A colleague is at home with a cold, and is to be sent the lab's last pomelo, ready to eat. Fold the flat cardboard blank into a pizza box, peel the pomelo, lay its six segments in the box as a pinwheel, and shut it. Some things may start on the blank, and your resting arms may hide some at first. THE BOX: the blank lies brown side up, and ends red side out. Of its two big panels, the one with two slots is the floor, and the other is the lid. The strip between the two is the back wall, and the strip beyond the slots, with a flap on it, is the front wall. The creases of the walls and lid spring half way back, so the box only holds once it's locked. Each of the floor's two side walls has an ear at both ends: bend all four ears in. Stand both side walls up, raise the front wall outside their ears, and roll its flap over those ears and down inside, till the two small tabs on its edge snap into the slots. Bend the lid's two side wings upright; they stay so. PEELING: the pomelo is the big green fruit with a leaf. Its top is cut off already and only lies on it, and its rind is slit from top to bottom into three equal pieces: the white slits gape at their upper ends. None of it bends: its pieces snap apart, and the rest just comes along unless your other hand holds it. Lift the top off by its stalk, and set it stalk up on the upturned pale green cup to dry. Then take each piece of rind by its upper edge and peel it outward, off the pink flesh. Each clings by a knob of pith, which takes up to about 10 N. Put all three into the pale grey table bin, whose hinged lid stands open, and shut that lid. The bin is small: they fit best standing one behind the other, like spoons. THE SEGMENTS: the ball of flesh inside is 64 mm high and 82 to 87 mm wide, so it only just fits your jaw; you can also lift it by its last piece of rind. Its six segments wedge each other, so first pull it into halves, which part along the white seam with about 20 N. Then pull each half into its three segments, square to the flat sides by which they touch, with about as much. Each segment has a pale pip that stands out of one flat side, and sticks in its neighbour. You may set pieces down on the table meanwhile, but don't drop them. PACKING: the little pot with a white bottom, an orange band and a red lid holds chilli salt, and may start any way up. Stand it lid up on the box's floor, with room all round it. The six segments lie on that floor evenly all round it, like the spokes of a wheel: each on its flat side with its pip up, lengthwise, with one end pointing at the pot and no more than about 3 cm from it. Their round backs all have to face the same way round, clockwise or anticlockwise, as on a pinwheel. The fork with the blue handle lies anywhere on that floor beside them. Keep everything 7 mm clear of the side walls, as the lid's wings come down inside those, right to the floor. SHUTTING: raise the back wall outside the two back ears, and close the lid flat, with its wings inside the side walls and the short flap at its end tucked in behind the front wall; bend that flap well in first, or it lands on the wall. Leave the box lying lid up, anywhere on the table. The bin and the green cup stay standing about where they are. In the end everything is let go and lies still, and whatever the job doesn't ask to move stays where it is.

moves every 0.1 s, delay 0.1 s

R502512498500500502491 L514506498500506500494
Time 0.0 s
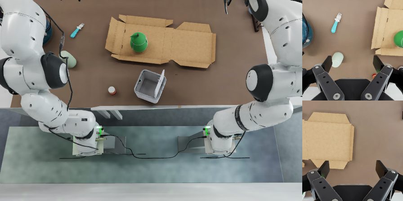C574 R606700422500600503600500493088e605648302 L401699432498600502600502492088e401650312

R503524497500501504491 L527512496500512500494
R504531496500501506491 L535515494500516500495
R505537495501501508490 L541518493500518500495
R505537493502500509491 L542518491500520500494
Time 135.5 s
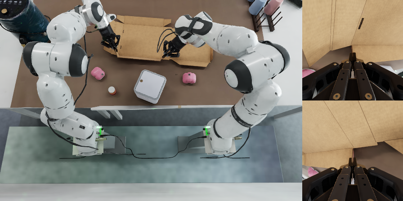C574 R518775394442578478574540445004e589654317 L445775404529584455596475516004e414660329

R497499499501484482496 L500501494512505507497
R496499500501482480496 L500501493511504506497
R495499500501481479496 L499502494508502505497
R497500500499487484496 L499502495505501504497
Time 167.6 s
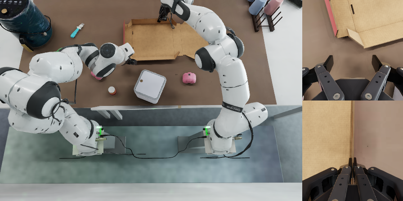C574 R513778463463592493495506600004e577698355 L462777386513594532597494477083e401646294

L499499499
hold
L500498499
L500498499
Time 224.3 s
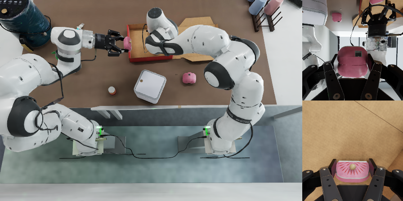C574 R509782412505600505557501418064e573664325 L471723383594534505494500600064e387647275

R500507502497499502515
R500507502497500502511
R500507502
R499507502
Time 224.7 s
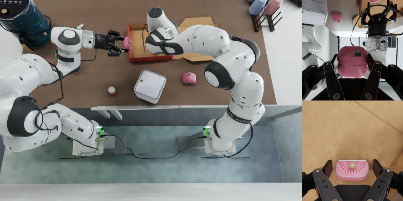C574 R509782412505600505558501418078e573664325 L471723383594534505494500600064e387647275

R498506501
R498506501
R498506501
R498506501
R498506501
R499505502
R499503503
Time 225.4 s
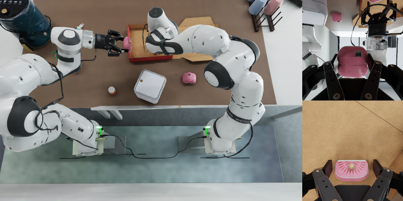C574 R509783412504600503557500418078e573664326 L471723383594534505494500600064e387647275

R498486503
R497470502
R497456500
R500459496
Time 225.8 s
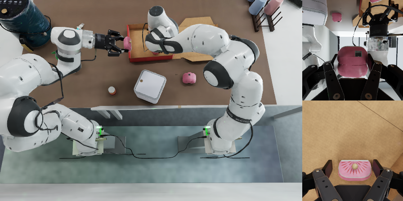C574 R508780414503600503557501418078e574664326 L471723383594534505494500600064e387647275

R502453492
R503451490
R503447488
R503456488
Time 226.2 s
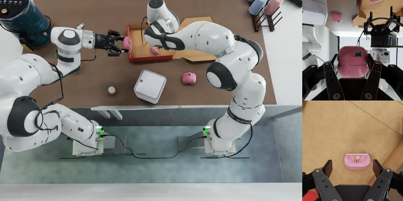C574 R507768415503600503557501418078e576662323 L471723383594534505494500600064e387647275

R505455487499502499500
R507454485499505499500
R510450484499507498500
R509458485500507498500
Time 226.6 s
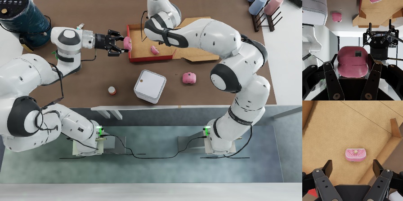C574 R508756414502600503556501417078e578659320 L471723383594534505494500600064e387647275

R511456485500510498505
R512455484500511498505
R513451483500513498500
R511459485500511498500
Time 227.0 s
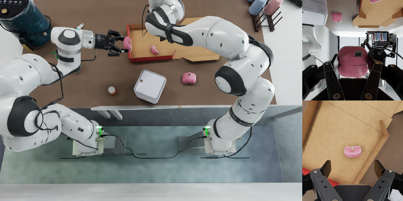C574 R510744412503600503551501414083e581656316 L471723383594534505494500600064e387647275

R512457484500511499500
R512456484499512499500
R514452483499513498500
R512459485499511498500
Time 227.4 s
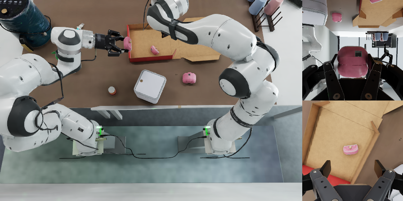C574 R512734410503600502545501411083e583654313 L471723383594534505494500600064e387647275

R509458483500512499500 L513502502
R507456480499513500500 L526504504
R507452477499515501500 L538507506500500499490
R507460479499512501500 L533508505
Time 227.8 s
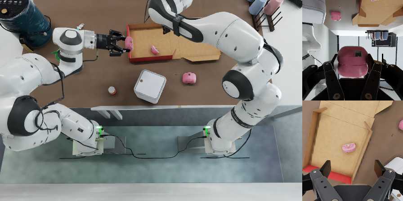C574 R514722408502600502537501407083e585653311 L475723383594532506494500600064e388647276

R503462474499513503505 L535508508
R498464469498514505505 L536507510500500500490
R494462463497516506505 L540506511
R497469468498514505500 L533505509
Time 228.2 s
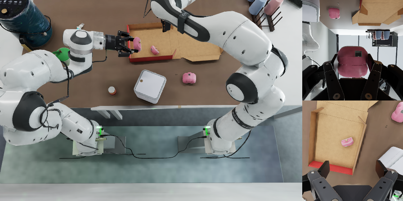C574 R512710402495600500527501404088e588651307 L486726385595531506493501600064e392646282

R496469466498514505500 L535506509500501500490
R494470463497515507500 L537505510
R492469458497516508500 L541506511501501499490
R496476463497513506500 L534505509
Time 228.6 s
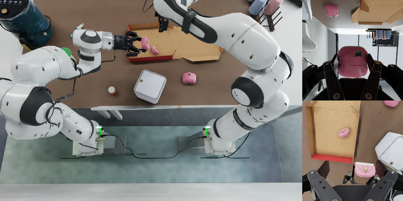C574 R508702397488599499517502402088e590649304 L495728386595530506493501600064e396646287

R501496470498509502500 L523503508
R503514478498506500500 L512501507
R503525484499505499500 L505497505
R502522487499505499500 L503496503
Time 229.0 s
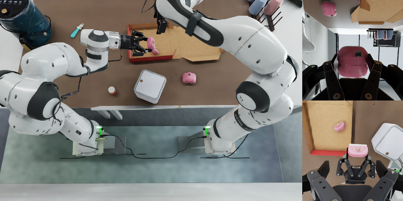C574 R506700391483599498512500401088e593648300 L501730387595530505494501600064e401646292

R502519487500505499500 L502495502
R502514487500505499500 L502496502
R502512487500505500500 L502496502
R502510487500504499500 L502496502
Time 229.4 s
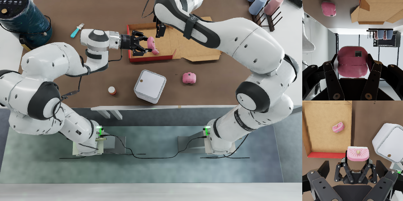C574 R505707391484599498511500401088e593648300 L501730388595530505494501600064e401646292

R503509487500504499500 L502496502
R503509487501504499500 L502496502
R502509488501504500500 L502496502
R503508488501504499500 L502497501
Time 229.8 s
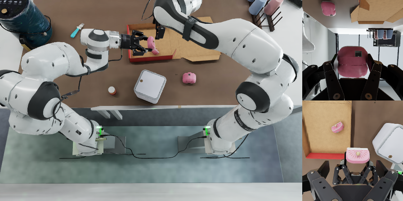C574 R505710391484599498511500401088e593648300 L502729388595529505494500600064e401646292

R504505487500504499500
R504502487500504499500
R504499488500504499500
R504499488501504500500
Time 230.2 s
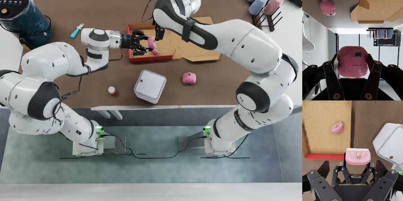C574 R505711391484599498511499401088e592648300 L502729388595530505495500600064e401646292

R504499488501504500500
R504499488501504499500
R505499487500504499500
R505498487500504499500
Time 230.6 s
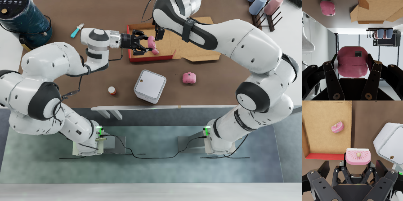C574 R504711391483599498511500401088e593648300 L502729388595530505494500600064e401646292

R505498487500504499500
R505498487500504499500
R505498487500504499500
R505498487500504499500
R505498488500503499500
R505499491
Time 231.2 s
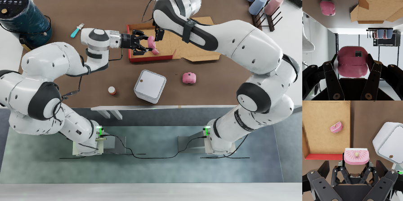C574 R504711390484599498509499400088e593648299 L502729388595530506494500600064e401646292

R504500496
R503501499
R502502501
R502502502
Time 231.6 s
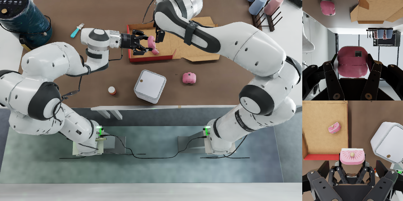C574 R505711388483599498508499400088e594647298 L502729388595530506494500600064e401646292

R502501502
R501501502
R501501502
R499510502
R497519503501500498500
R496526503502500497500
R495530504502500497500
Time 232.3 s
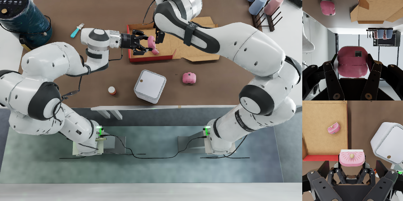C574 R505714387484599497508499400088e594647298 L502729388595530506494500600064e401646292

R495528505502500497500
R496526507502500497500
R497523508502500497500
R497521509502500497500
